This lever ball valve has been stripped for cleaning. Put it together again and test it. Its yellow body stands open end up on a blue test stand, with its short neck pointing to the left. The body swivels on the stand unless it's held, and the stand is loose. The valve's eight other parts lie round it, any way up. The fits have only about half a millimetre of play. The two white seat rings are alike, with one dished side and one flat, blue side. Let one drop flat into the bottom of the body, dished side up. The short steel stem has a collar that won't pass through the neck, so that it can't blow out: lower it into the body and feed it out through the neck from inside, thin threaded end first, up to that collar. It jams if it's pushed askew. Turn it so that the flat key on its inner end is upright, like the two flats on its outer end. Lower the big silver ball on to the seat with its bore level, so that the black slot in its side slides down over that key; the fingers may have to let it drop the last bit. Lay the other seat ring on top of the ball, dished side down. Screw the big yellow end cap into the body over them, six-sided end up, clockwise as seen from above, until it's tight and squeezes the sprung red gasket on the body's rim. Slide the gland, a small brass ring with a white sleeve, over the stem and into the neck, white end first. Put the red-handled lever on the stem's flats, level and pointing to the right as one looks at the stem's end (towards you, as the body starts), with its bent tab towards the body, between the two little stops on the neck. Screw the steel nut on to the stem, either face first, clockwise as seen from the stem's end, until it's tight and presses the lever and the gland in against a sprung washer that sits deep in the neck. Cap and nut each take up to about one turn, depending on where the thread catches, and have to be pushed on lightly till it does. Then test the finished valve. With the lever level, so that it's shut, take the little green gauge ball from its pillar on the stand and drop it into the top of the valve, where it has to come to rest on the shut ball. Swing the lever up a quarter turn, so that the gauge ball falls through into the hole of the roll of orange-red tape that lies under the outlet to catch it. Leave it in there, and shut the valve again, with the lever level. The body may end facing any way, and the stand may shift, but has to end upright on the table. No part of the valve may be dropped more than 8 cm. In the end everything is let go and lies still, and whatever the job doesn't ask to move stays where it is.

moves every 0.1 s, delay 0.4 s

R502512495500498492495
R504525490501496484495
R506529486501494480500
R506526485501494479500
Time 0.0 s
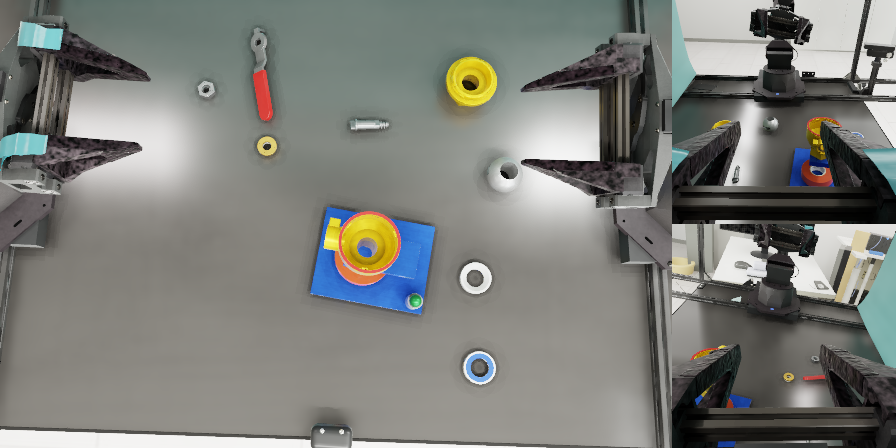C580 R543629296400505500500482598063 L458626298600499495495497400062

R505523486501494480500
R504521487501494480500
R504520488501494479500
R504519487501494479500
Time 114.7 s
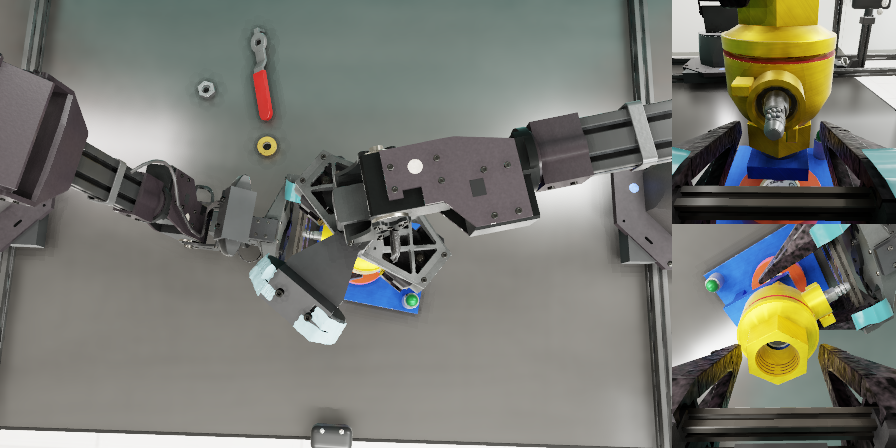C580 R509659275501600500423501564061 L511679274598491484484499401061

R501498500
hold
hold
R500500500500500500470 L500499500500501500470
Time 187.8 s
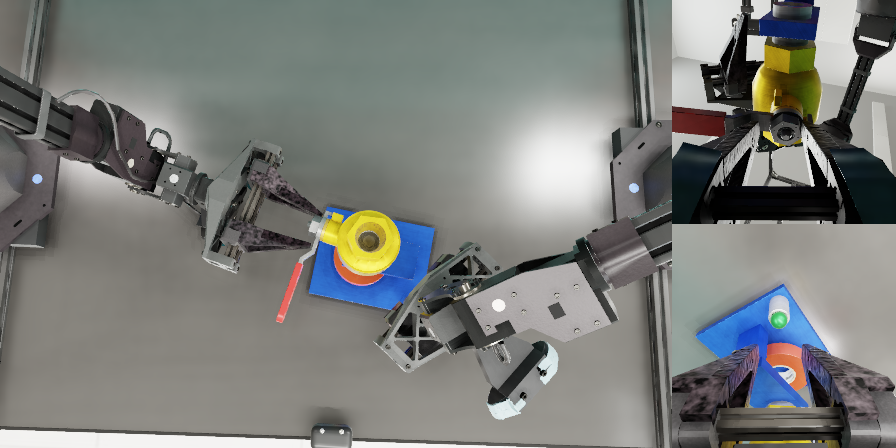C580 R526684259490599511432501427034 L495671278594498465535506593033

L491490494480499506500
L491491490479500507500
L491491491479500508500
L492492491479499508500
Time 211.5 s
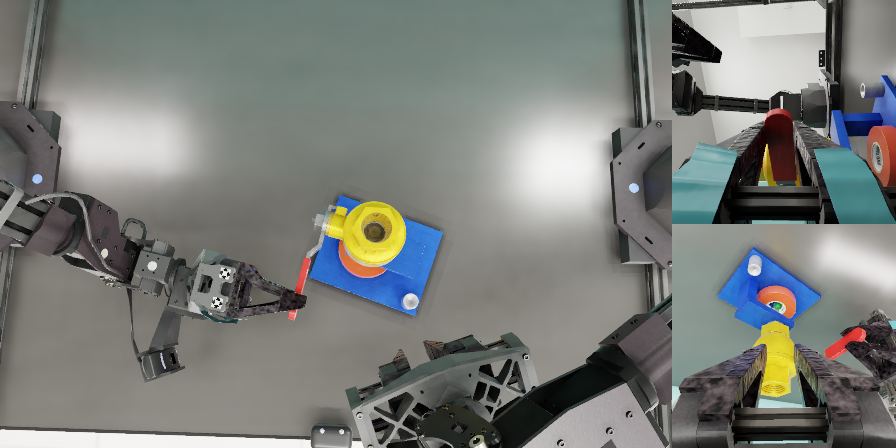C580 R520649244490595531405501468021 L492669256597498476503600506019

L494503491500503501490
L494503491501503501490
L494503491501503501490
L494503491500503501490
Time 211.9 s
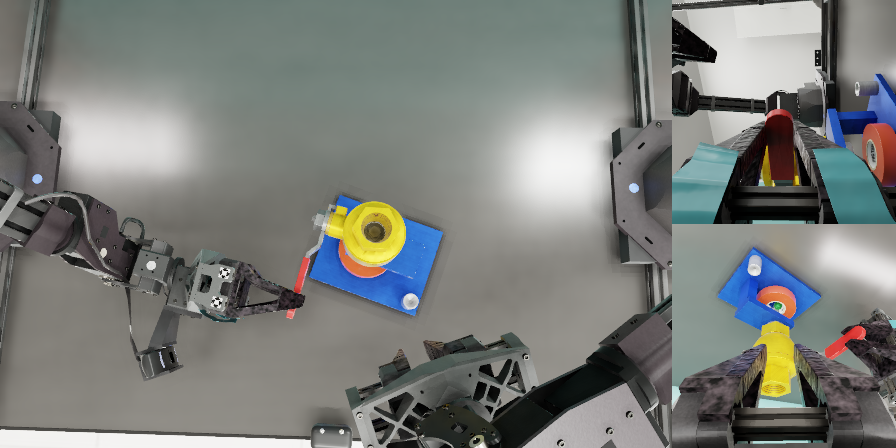C580 R520649244490595531405501468021 L492670256597499476502600506018

L494503491500504501490
L494502491500504501490
L494502491500503501490
L494502490500503501490
L494502491500503501515
L494502491500504501515
L495502491500504501512
L497497492
L499496494
L499497496
L500497499
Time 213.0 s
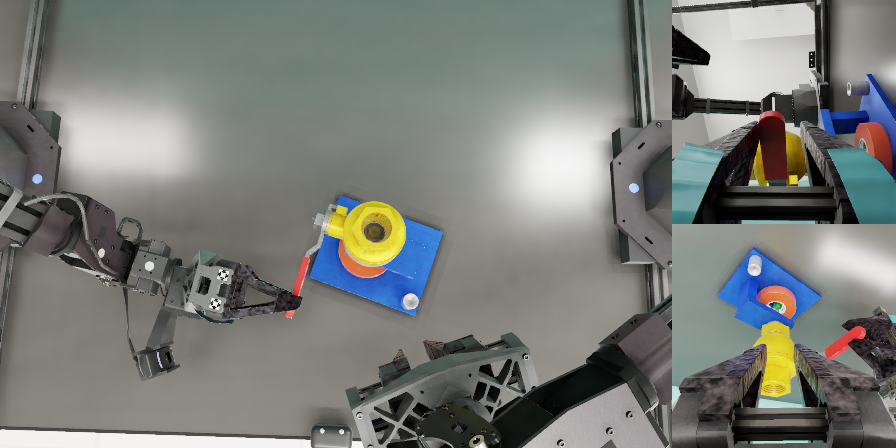C580 R520649244490595531405501468021 L491672256597502475500600508032

L490497503
L482497506
L478497506
L485496504
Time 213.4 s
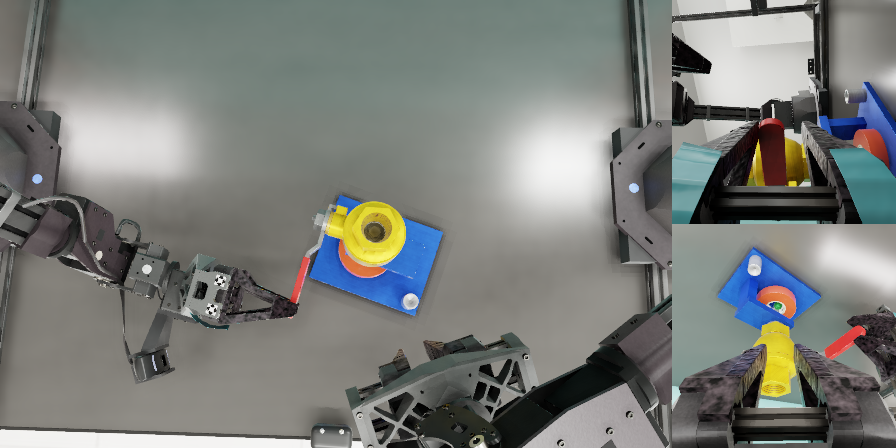C580 R520649244490595531405501468021 L490672254596502473500600507033

L489495505
L491493508499498498500
L492493508499497498500
L493493507499498498500
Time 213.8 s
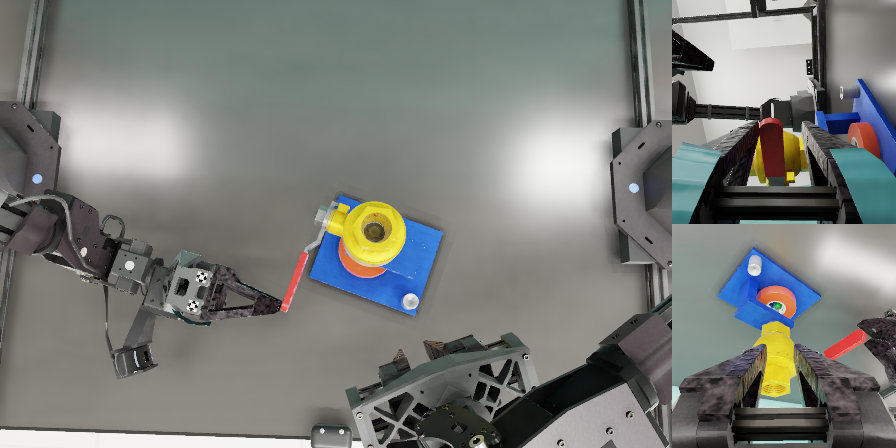C580 R520649244490595531405501468021 L483673255596503471499600508033

L494493507499498498500
L494493508499498498500
L494493507499498498500
L495493506499498498500
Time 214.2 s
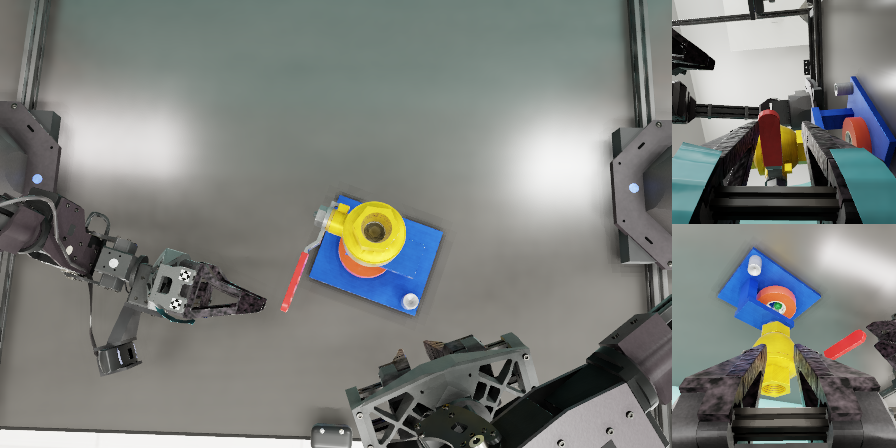C580 R520649244490595531405501468021 L480673256596503471499600508033

L497494506498498498500
L500494506498498498500
L502494505
L502495505
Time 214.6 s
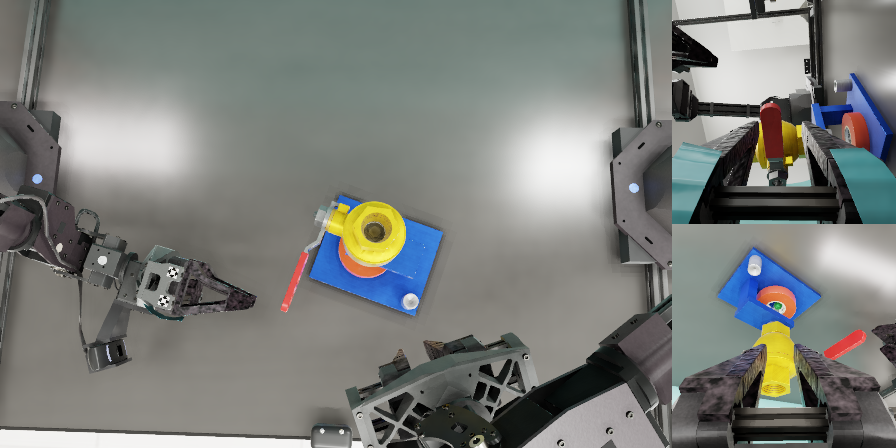C580 R520649244490595531405501468021 L477673256596503471499600509033

L502495505
L502495505
L502496505
L502497504
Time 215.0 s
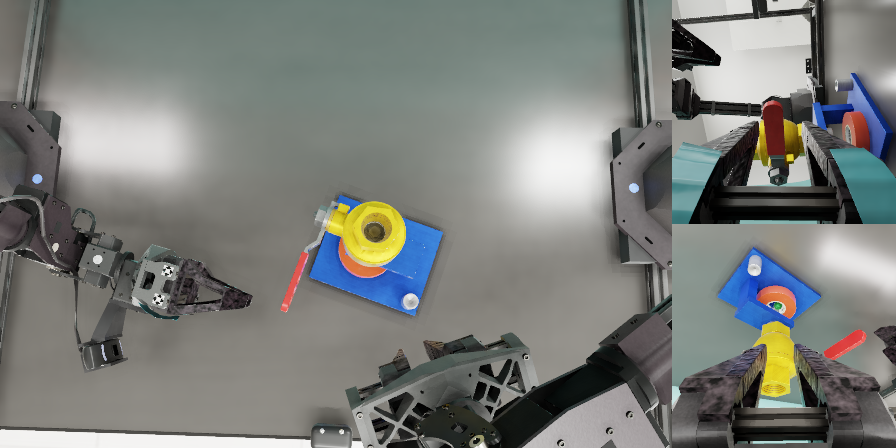C580 R520649244490595531405501468021 L476673257596502471500600508033

L502498503
L501499502
hold
hold
hold
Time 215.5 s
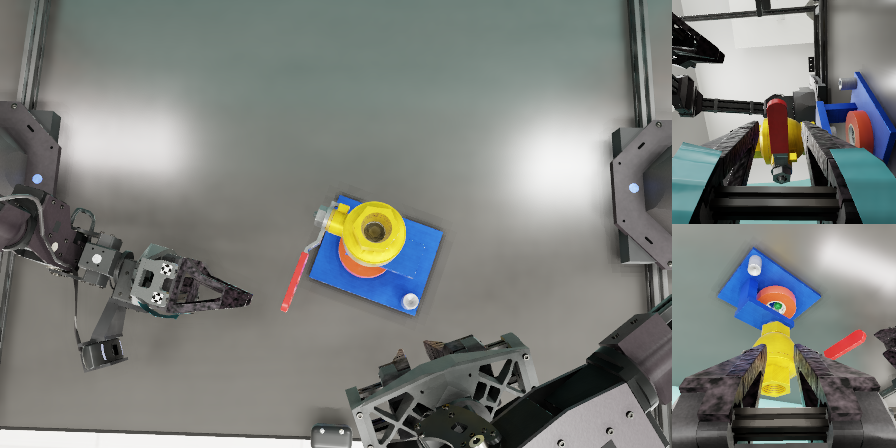C580 R520649244490595531405501468021 L477672257596501472501600507033

hold
hold
hold
hold
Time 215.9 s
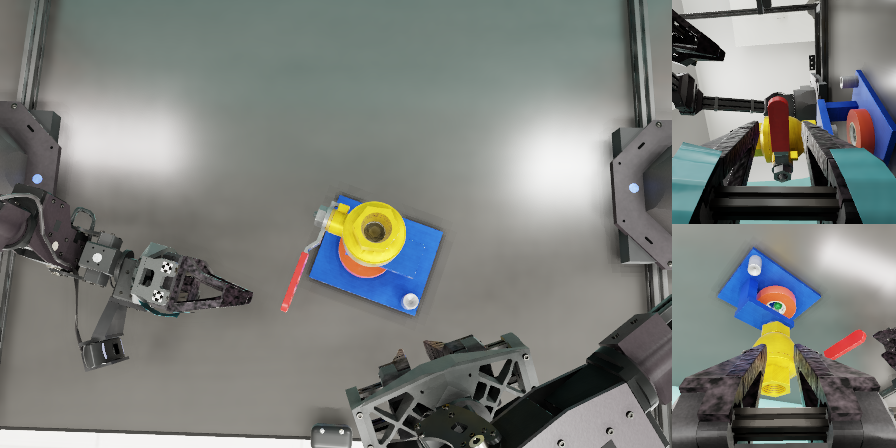C580 R520649244490595531405501468021 L477671257596501473501600507033

hold
hold
hold
hold
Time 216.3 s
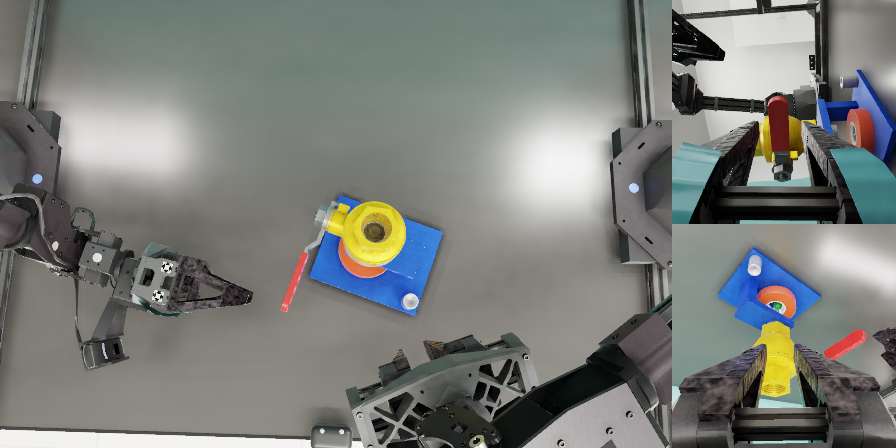C580 R520649244490595531405501468021 L477671257596501473501600507033

hold
hold
hold
hold
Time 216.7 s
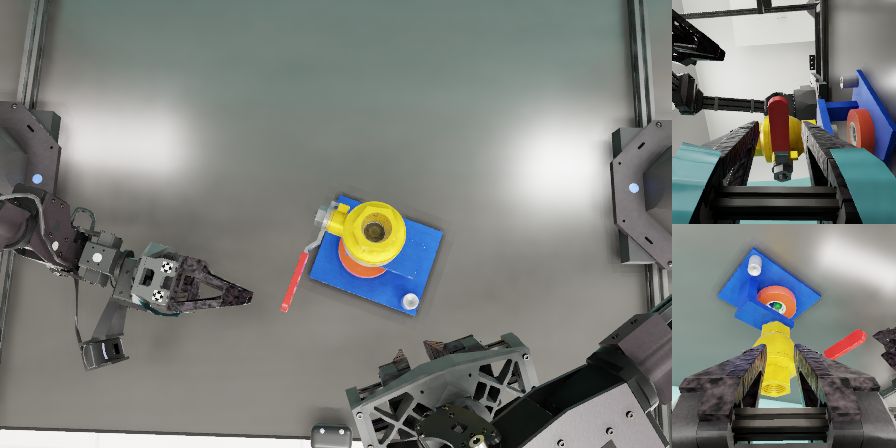C580 R520649244490595531405501468021 L477671257596501473501600507033

done
